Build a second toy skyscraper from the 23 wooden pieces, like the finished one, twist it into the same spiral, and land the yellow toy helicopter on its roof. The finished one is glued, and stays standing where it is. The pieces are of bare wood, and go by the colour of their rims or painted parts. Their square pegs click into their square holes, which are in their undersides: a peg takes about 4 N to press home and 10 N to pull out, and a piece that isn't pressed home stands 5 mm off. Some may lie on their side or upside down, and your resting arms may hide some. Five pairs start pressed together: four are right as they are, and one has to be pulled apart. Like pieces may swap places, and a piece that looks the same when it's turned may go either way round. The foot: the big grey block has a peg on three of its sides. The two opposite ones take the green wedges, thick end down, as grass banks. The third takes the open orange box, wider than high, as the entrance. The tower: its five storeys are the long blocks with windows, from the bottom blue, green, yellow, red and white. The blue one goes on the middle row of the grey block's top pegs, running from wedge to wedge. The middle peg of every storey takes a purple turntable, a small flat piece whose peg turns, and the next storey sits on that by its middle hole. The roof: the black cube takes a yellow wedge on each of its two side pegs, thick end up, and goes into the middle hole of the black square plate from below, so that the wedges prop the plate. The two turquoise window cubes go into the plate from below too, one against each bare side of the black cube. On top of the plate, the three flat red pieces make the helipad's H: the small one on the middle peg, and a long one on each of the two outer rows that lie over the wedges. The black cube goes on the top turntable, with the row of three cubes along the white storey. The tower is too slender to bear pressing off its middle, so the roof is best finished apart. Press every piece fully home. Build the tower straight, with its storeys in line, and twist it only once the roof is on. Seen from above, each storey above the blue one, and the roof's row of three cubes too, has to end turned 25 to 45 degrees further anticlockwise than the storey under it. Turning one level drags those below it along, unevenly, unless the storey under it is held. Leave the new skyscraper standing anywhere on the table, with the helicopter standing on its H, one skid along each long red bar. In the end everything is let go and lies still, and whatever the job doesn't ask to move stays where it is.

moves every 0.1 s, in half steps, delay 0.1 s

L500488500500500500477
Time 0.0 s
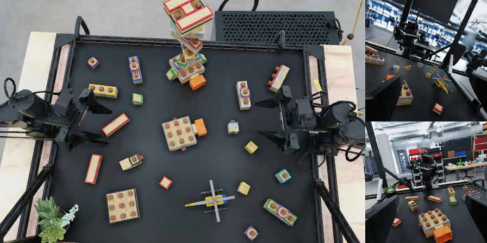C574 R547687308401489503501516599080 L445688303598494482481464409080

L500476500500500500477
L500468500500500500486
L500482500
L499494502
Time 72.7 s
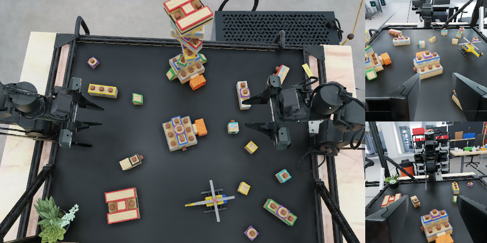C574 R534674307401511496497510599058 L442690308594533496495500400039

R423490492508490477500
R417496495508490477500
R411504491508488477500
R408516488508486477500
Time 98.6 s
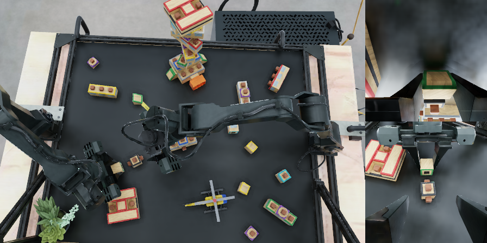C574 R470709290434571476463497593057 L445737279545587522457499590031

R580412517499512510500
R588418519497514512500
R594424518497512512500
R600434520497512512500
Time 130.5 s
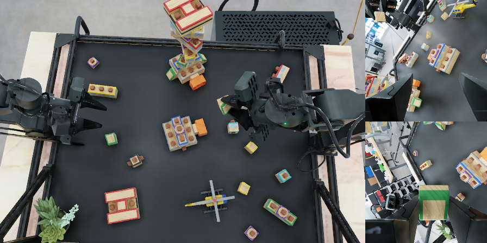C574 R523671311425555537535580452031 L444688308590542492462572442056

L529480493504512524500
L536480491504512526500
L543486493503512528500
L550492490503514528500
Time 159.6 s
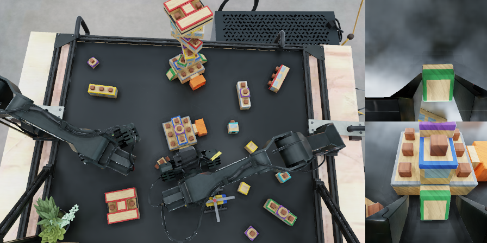C574 R498737294477564573596501529057 L443732302508594532411521459031

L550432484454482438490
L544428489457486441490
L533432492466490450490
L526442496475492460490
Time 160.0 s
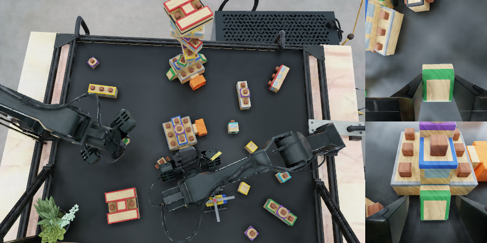C574 R498737294477564573596501529057 L452719299544589506430539440031

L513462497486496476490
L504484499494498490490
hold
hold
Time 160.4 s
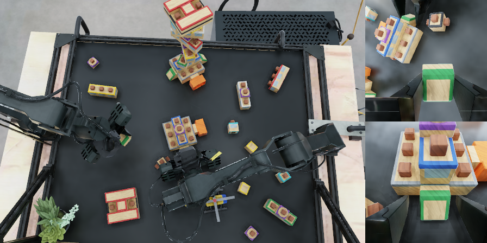C574 R498737294477564573596501529057 L455713298557582500438543435031

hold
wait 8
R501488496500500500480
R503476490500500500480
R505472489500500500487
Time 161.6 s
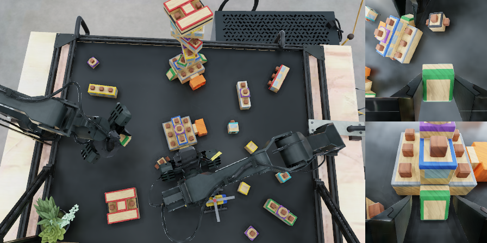C574 R498736294477564573596501529044 L455713298557582500438543435031

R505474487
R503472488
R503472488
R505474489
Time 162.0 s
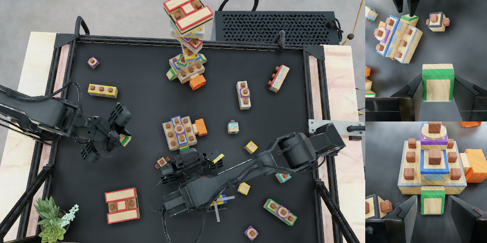C574 R499731292477564573596501529037 L455713298557582500438543435031

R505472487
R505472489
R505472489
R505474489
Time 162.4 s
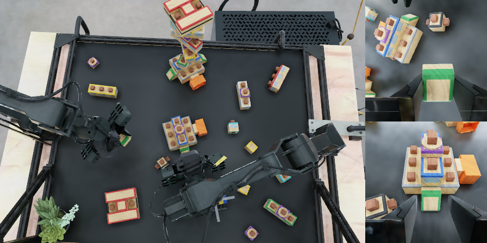C574 R500725289477564573596501529037 L455713298557582500438543435031

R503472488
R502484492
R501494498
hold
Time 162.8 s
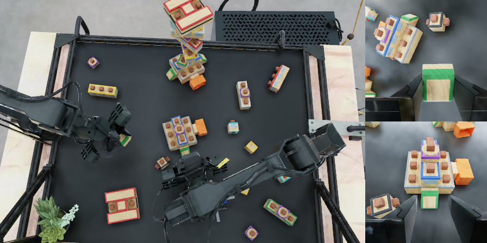C574 R501721287477564573596501529037 L455713298557582500438543435031

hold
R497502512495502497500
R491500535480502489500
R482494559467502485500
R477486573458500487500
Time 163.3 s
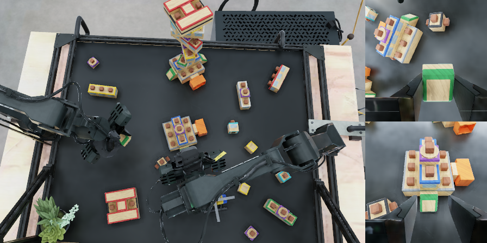C574 R500721292482571568596499527037 L455713298557582500438543435031

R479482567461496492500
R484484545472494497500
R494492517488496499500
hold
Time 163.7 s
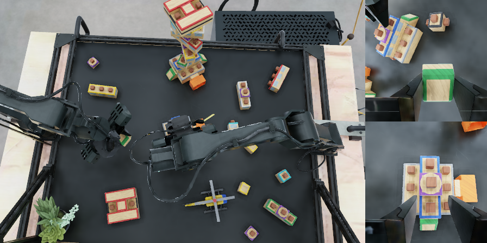C574 R496718303485586549596500528037 L455713298557582500438543435031

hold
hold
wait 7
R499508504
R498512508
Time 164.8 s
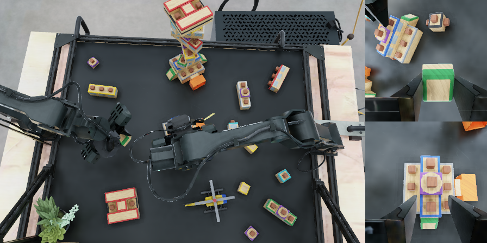C574 R496718303485586548596500529037 L455713298557582500438543435031

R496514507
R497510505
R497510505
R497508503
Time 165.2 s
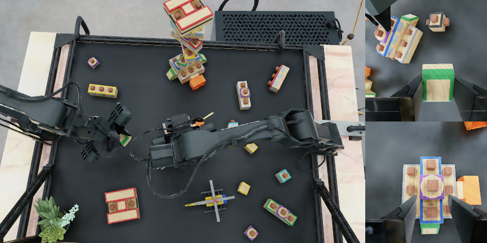C574 R496720304485586549596501528037 L455713298557582500438543435031

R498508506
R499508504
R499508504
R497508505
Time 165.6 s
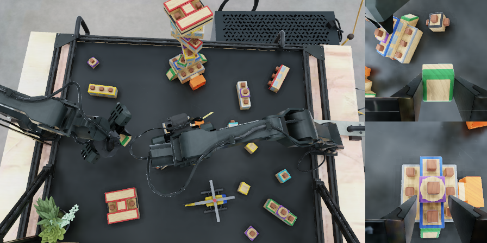C574 R495722305485586549596500528037 L455713298557582500438543435031

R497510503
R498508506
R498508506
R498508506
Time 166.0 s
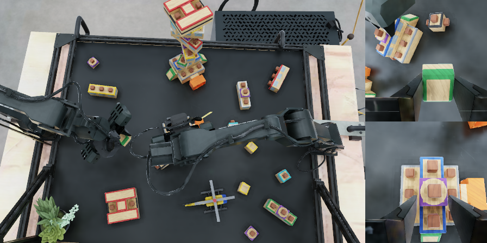C574 R495724306485586549596500528037 L455713298557582500438543435031

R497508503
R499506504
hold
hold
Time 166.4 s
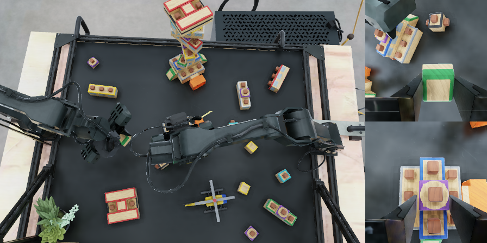C574 R495725307485586548596501528037 L455713298557582500438543435031

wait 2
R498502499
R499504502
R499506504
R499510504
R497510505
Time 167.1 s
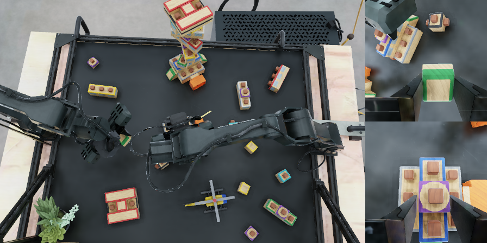C574 R495726307485586548596501528037 L455713298557582500438543435031

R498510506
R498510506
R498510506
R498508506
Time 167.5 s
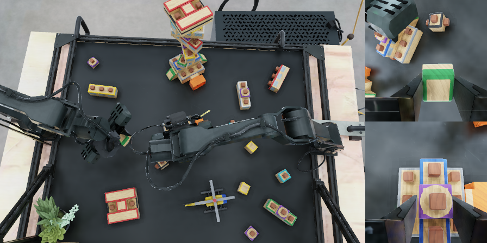C574 R494728309485586548596501528037 L455713298557582500438543435031

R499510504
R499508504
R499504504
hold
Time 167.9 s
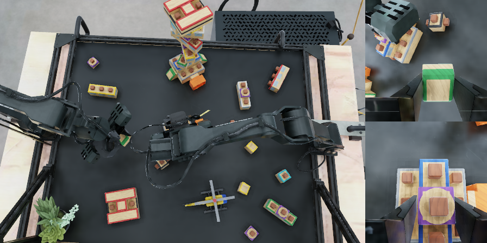C574 R494729309485586548596501528037 L455713298557582500438543435031

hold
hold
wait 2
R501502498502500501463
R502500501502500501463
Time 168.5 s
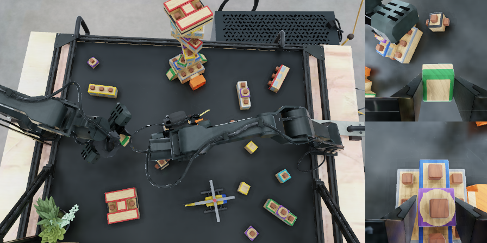C574 R494729309485586548596501528034 L455713298557582500438543435031

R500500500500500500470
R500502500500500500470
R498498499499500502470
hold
